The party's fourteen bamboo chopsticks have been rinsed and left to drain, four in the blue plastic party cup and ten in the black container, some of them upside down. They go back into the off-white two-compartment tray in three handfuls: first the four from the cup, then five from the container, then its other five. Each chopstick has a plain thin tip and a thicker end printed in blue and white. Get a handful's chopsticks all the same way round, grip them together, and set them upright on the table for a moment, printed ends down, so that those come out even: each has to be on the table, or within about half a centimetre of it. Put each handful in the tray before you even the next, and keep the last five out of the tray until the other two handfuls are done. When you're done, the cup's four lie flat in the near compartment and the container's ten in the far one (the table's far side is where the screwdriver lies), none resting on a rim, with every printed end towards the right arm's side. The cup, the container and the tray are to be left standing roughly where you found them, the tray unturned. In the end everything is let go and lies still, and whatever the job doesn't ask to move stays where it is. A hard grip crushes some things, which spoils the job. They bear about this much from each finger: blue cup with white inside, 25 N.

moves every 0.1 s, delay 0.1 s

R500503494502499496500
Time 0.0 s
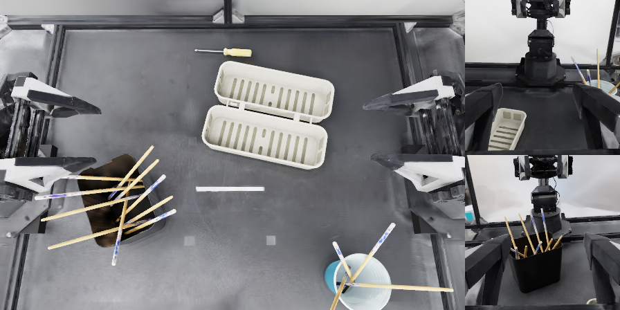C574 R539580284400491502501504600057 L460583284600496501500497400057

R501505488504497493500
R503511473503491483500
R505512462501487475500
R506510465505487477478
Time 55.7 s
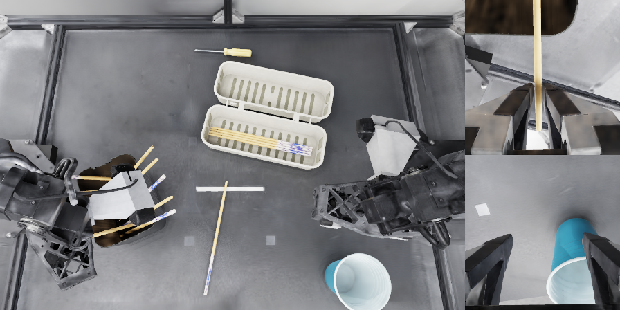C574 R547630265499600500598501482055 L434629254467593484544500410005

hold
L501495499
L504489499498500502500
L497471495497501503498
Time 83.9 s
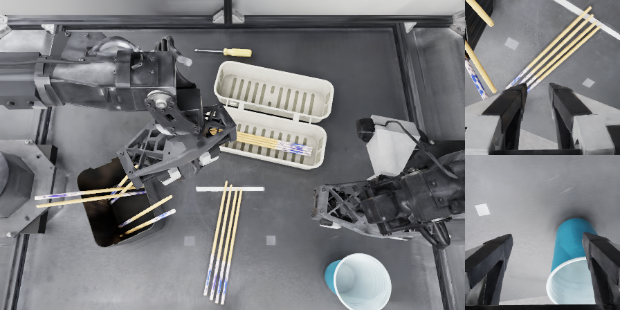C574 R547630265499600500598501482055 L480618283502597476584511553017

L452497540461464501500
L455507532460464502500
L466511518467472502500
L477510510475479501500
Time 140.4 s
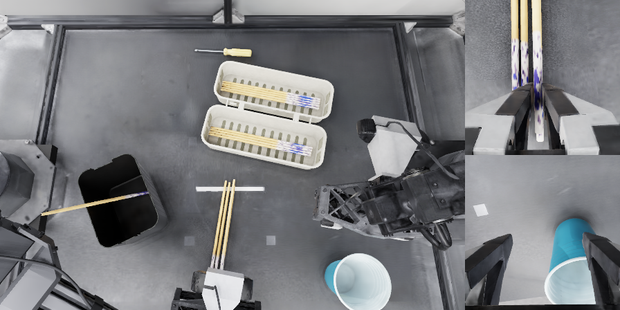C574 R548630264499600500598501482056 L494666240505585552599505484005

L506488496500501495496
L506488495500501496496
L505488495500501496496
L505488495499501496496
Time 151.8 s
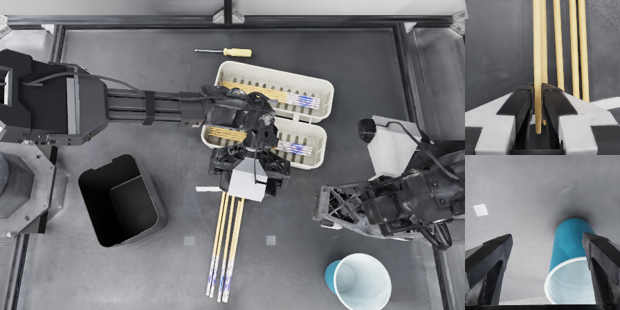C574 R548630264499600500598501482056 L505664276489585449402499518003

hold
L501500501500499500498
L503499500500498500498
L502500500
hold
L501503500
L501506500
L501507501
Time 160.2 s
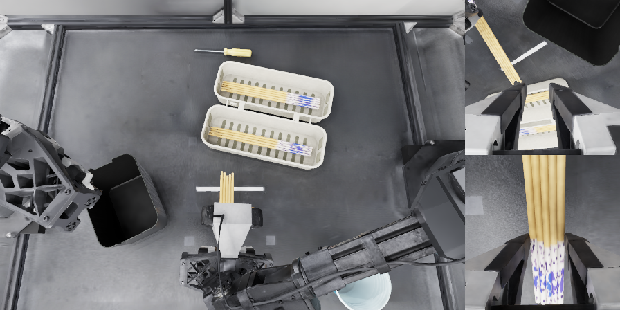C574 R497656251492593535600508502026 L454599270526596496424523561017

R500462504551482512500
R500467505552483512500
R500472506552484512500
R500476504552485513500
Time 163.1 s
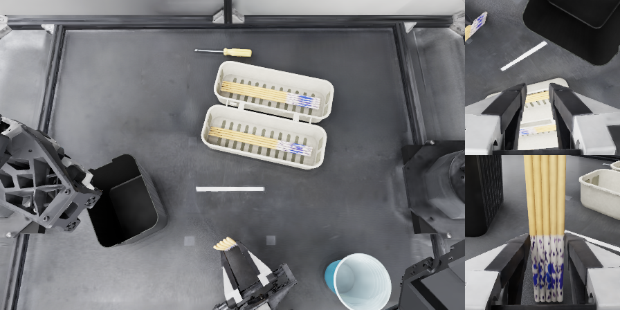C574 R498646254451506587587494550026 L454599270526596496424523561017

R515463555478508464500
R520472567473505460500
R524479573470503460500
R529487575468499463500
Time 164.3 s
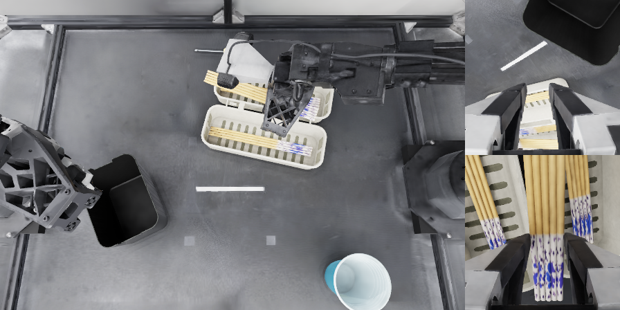C574 R525642325502598518533482593026 L454599270526596496424523561017

R509517531483493503500
R500508514491497503500
R497502505496500503500
R495498502
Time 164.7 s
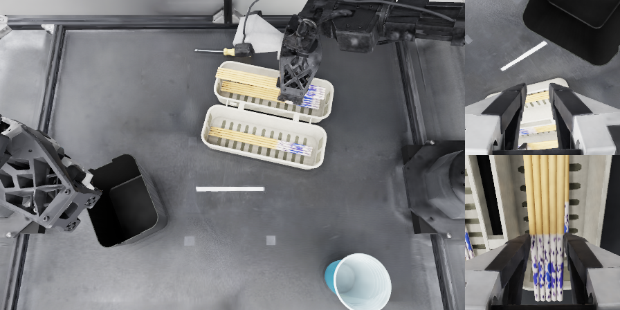C574 R530648335501600500525500597026 L454599270526596496424523561017

R495498502
R496498502
R496498502
R497497502
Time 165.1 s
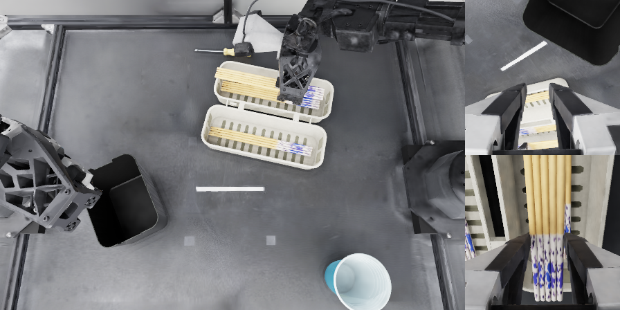C574 R530648334500600499525501597026 L454599270526596496424523561017

R498499501
R498499501
hold
hold
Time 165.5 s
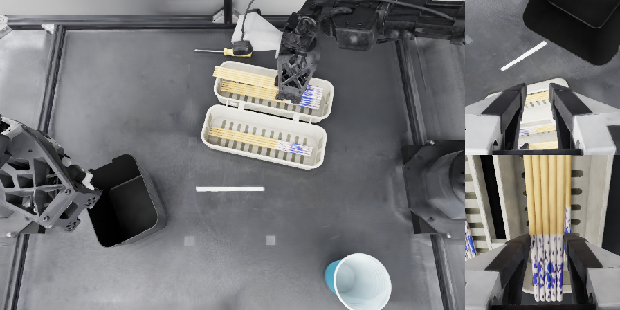C574 R529648335499600499525501597026 L454599270526596496424523561017

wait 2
R506507498
R510513496499500498500
R514525494
R515533494
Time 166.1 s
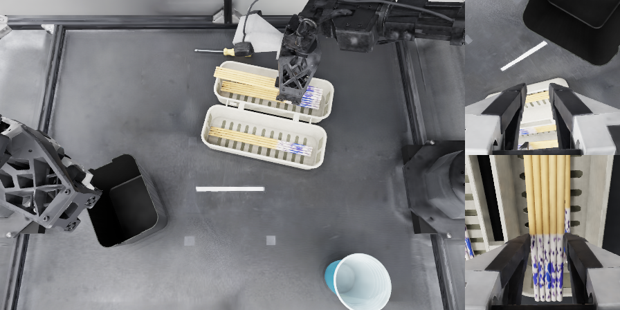C574 R530650335499600500525501597026 L454599270526596496424523561017

R512536496
R509536497
R506527497
R506519497
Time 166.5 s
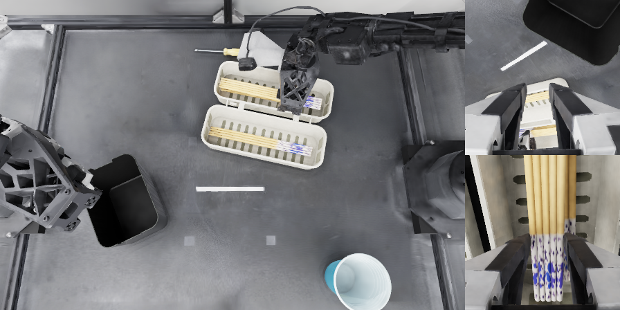C574 R531660334499600499525501597026 L454599270526596496424523561017

R506510496
R505506497
R504503498500499499500
R502501499500499500500
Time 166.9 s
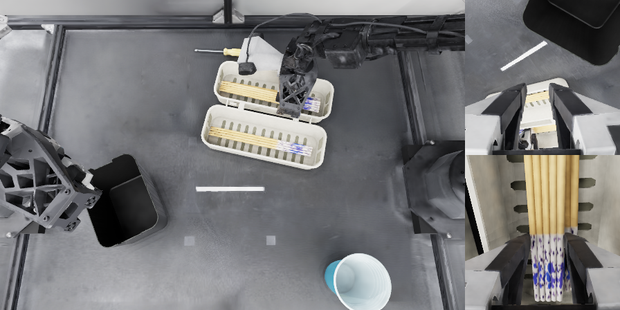C574 R531663334499600499525501597026 L454599270526596496424523561017

R502501499500500500514
R502501499500500499507
R502501498
R503501498
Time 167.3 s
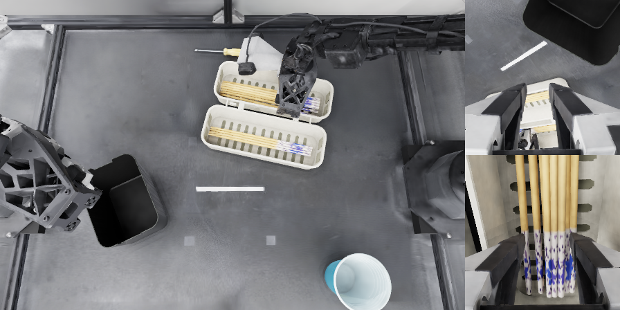C574 R531663334499600500524501597034 L454599270526596496424523561017

R502501498
R502501498
R501489499500500500500
R500478499501500501500
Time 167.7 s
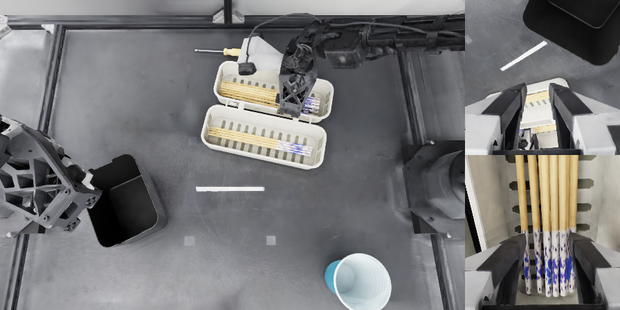C574 R532663334499600500524501597033 L454599270526596496424523561017

R499455501
R498438501502500503500
R498427501501500502500
R498422500500500501500
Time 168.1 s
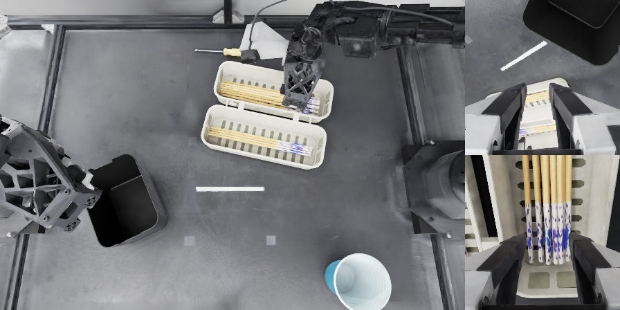C574 R532650334500600500524500597033 L454599270526596496424523561017

R499434499
R499447499
R498468500
R498482500
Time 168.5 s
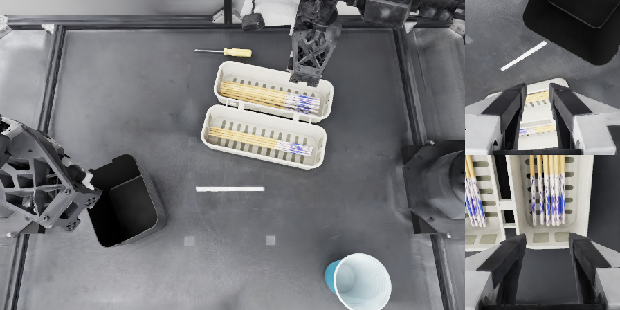C574 R533630334501600499525501597033 L454599270526596496424523561017

R497491500
R497492500
R498493500
R498493500
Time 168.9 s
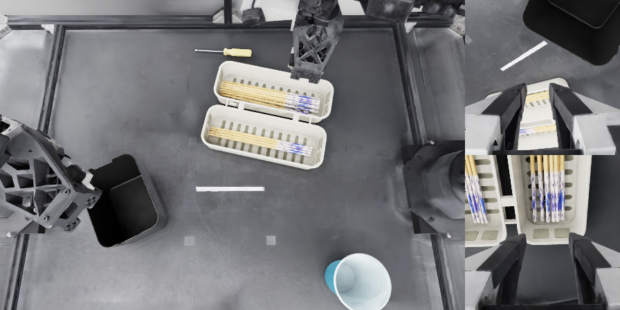C574 R533628334500600499525501597033 L454599270526596496424523561017

R498494500
R498497499
R499498500
hold
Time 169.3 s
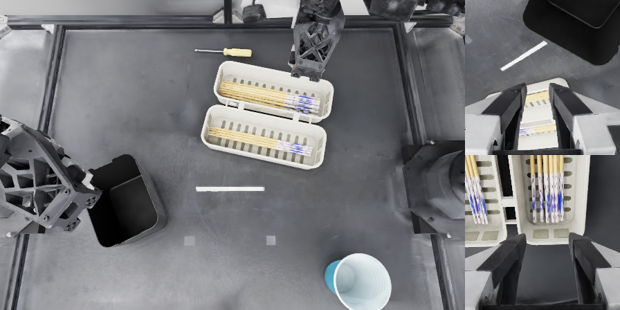C574 R532627334499600500525501597033 L454599270526596496424523561017

hold
hold
hold
hold
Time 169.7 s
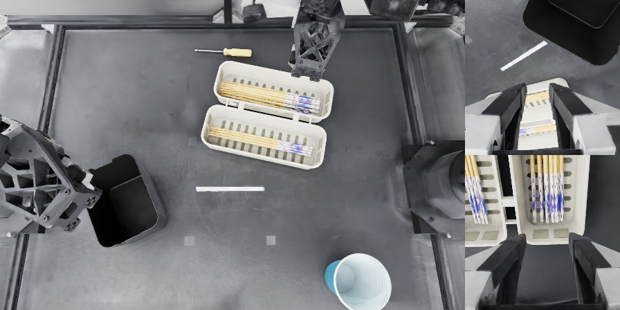C574 R532627334499600500525501597033 L454599270526596496424523561017

hold
hold
hold
hold
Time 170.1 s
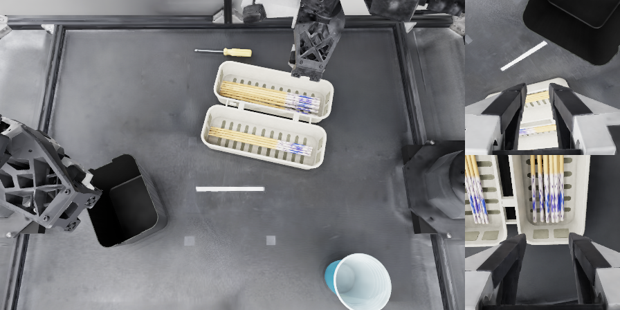C574 R532627334499600500524501597033 L454599270526596496424523561017

hold
hold
hold
hold
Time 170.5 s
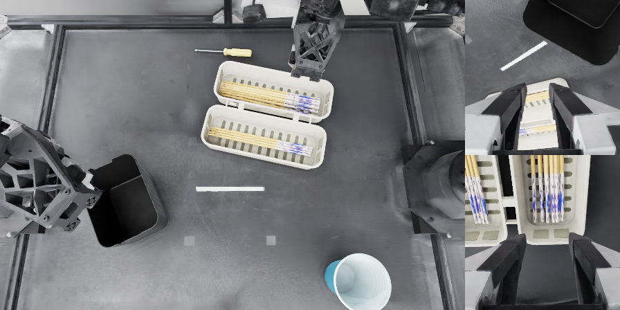C574 R532627334499600500524501597033 L454599270526596496424523561017

done
